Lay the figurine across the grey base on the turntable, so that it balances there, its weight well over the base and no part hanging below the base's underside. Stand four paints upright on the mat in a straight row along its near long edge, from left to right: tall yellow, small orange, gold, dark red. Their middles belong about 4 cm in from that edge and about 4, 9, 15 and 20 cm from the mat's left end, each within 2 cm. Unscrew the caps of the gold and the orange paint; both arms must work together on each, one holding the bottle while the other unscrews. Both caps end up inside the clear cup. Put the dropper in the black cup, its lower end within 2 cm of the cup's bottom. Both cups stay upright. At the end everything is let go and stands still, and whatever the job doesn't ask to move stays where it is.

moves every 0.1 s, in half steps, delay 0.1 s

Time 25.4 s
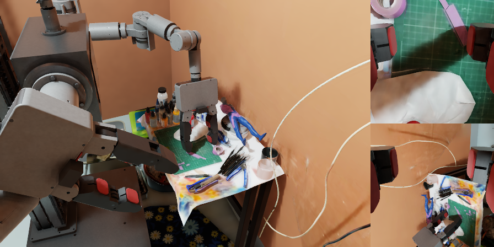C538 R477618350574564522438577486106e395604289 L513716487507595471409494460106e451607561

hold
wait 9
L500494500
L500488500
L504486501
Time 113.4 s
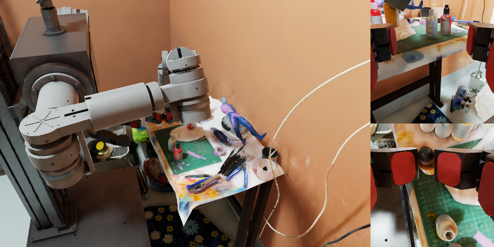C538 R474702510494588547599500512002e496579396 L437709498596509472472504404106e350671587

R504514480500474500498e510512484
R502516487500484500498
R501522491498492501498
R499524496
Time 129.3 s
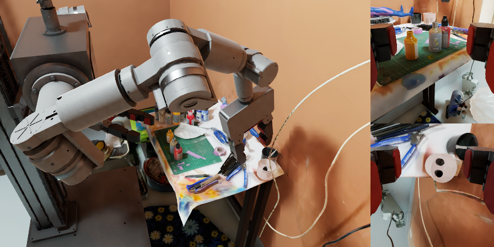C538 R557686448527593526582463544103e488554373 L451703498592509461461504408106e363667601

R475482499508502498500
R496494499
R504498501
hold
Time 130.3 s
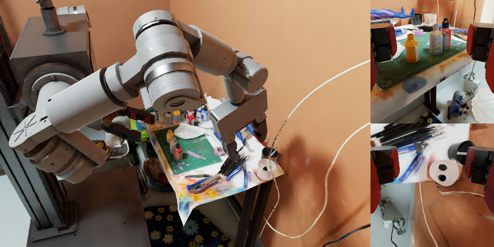C538 R552682447528591531583461540106e484548365 L453700496592508462462506408106e364668600

R486496469505498503500 L542462420502506506500
R487496464505500503500 L559478421502508508500
R486496467507498502500 L573492425505510509500
R489496470505498503500 L586496440509512514500
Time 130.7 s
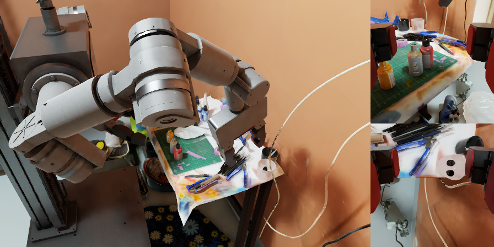C538 R548682440526590535583461540106e483548355 L462694480590513458457505410106e368672594

R492496475505500503500 L594492452509512516500
R496498487 L599488476510512518500
L603490493511514522500
L604488504513514523500
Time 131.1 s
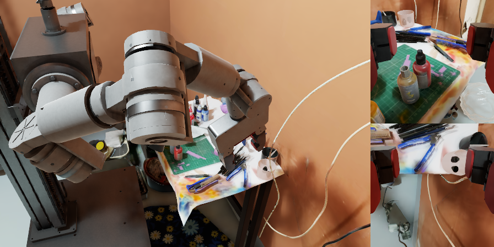C538 R547682435524590537583461539106e482549347 L484691472583528452448507415106e380674589

L600488505512514526500e460556351
L593490509514518531500e574534368
L591480511516522533500e683488427
L555474502518526532500e716446473
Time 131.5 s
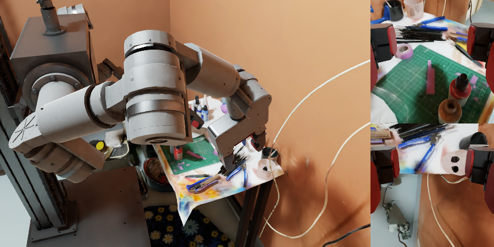C538 R547682435525590537583461539106e482549347 L505691477574547451442508419106e385677574

L530472510522524529500e693418495
L514478525524520524500
L503484529524518522500
L495484531523518520500
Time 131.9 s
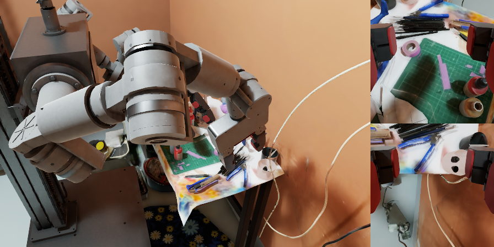C538 R547682435525590537583461539106e482549347 L511687482554569451429506430106e423662572

L489482533523518520500
L484484536525516521500
L483484539525514521500
L479486546526512523500
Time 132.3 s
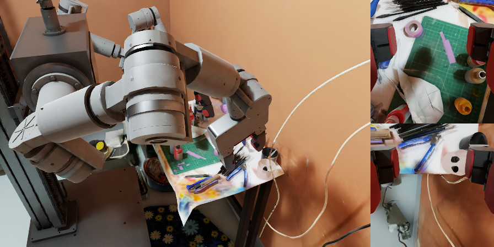C538 R547682435525590537583461539106e482549347 L509684490536584460420505440106e440641570

L474488552526512523500e541392498
L466490565524506524500e528402504
L460492579524500524500
L454496588523492520500
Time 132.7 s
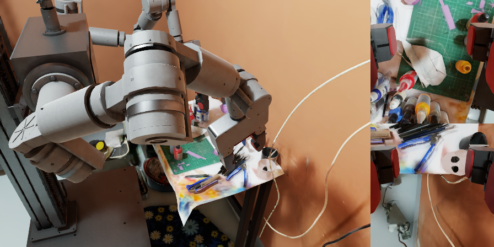C538 R547682435525590537583461539106e482549347 L503682502517595475416501446106e448622569

L451502591522484516500
L449504593519482515500
L447504594519482515500e497474530
L455504583517484514500e497470530
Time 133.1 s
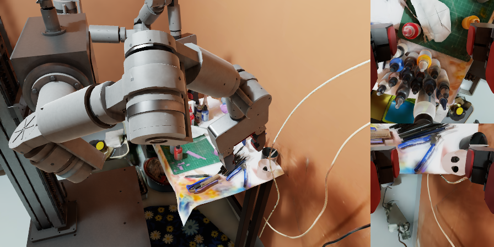C538 R547682435525590537583461539106e482549347 L492682522506599491423499436106e449615570

L461502571514486512500
L478502538508492506500
L496500508
L500500500
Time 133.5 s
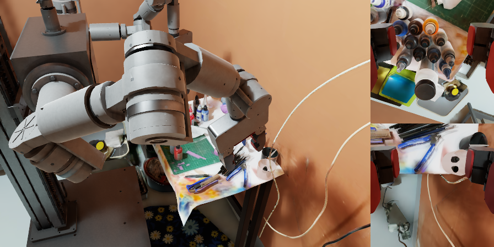C538 R547682435525590537583461539106e482549347 L485683534500600500428500430106e449612574

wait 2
L502504499500490500460
L503508501500480500460
L501510502500474500473
L501512502500468500479e497494511
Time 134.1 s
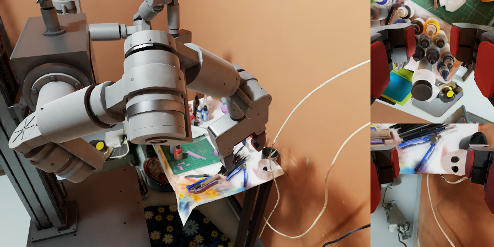C538 R547682435525590537583461539106e482549347 L486683534500600500436501423041e449612574

L501514502500466500513e496492514
L501514502500468500500
L503516501500468500500
L503516503500468500500
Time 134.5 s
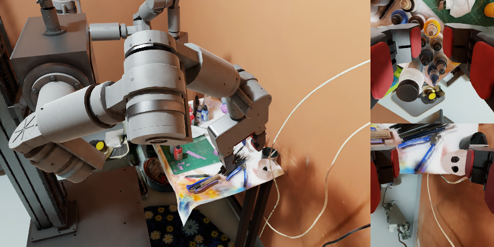C538 R547682435525590537583461539106e482549347 L486686534500600500457501410039e448613576

L501522502500476500500
L501526502500484500509
L500530500500492500500
L500532500e495514510
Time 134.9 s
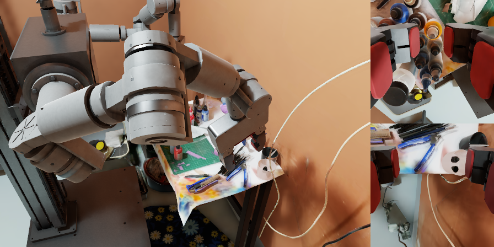C538 R547682435525590537583461539106e482549347 L486691534500600500472500404044e447616576

L500534500e495514510
L501532502500500500505
L498518501500500500467
L500506500500500500465
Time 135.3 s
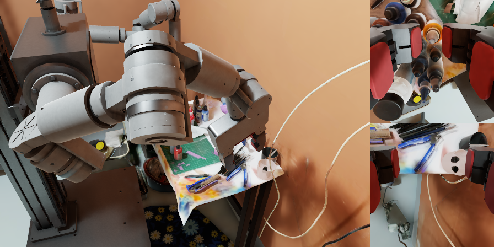C538 R547682435525590537583461539106e482549347 L486698535500600500472500404025e446620578

hold
hold
hold
hold
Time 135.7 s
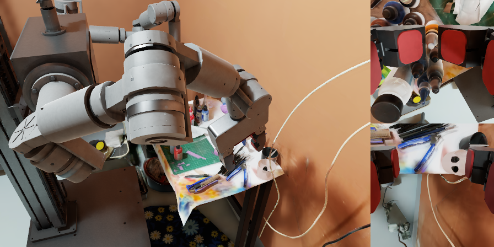C538 R547682435525590537583461539106e482549347 L486698534500600500472500404002e446620578

L500484500
L500468500
L500478500
L500494500
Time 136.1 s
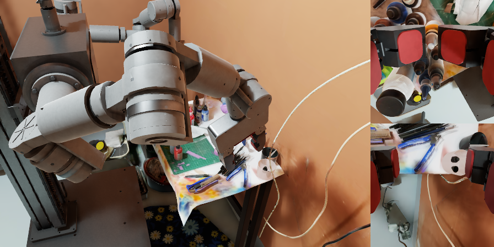C538 R547682435525590537583461539106e482549347 L487695535501600501472501404002e447618577

hold
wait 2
L500500479
L500500460
L496500453
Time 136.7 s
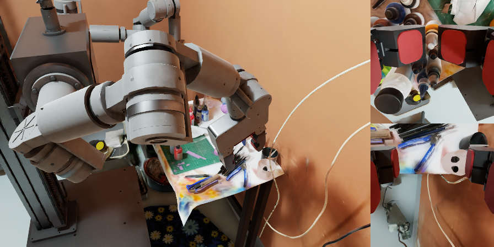C538 R547682435525590537583461539106e482549347 L486694532500600501472501404002e447617576

L489500451
L473500452
L457500455
L451500457
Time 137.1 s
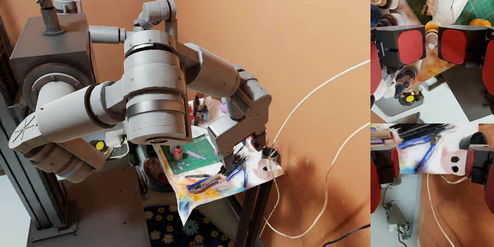C538 R547682435525590537583461539106e482549347 L483694522501600500473501404002e449617569

L452500458e503494491
L462506466e501490497
L470512476
L483516486
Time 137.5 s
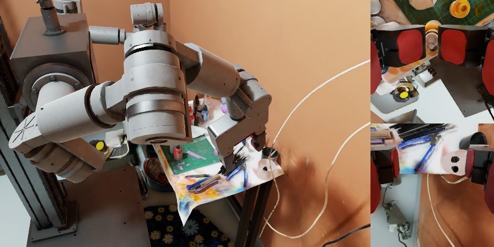C538 R547682435525590537583461539106e482549347 L473695513500600500472500404002e449618567

L494520494
L497524499
L499526498e498500513
L500512500500500500540e500488513
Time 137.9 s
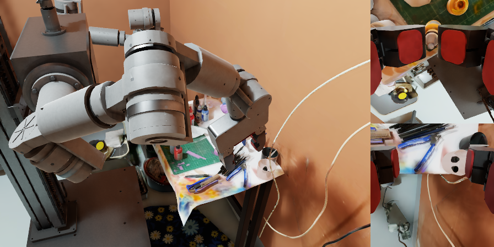C538 R547682435525590537583461539106e482549347 L472700512500600500472501404002e449620567

L500498500498500501540
L502490499500500500535
L500486500500500500510
L500484500
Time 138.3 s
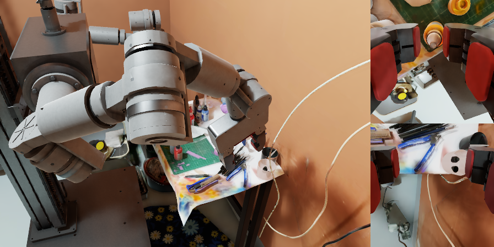C538 R547682435525590537583461539106e482549347 L472700512500600500472500404052e449618568

L500482500
L500464500500500500507e505458503
L500446500500500500506e506444500
L505442494499508498500
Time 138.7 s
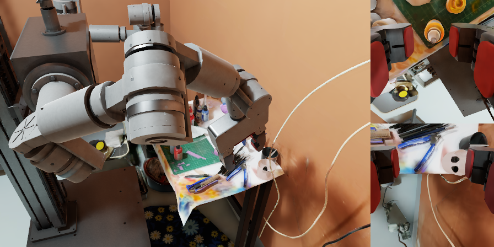C538 R547682435525590537583461539106e482549347 L471692512500600500472500404059e450612568

L507446489496516495500
L511462482493526492540
L516476476493532490540
L516484476491534490523e497488518
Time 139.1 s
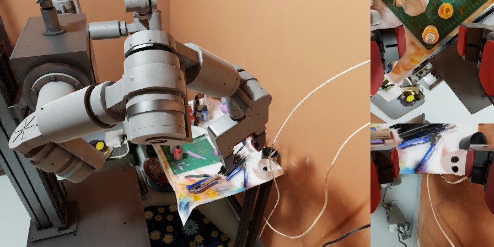C538 R547682435525590537583461539106e482549347 L474683509505600496455499411091e450606569

L516490476491534490521e496490522
L516492476491532490500
L515492474493532490500
L518492476493534490500
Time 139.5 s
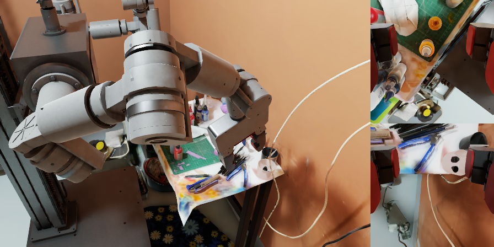C538 R547682435525590537583461539106e482549347 L477681504510599489436497423106e449606573

L515494474491534490500
L516494476491532490500
L516494476491534492500
L516494476491534492500
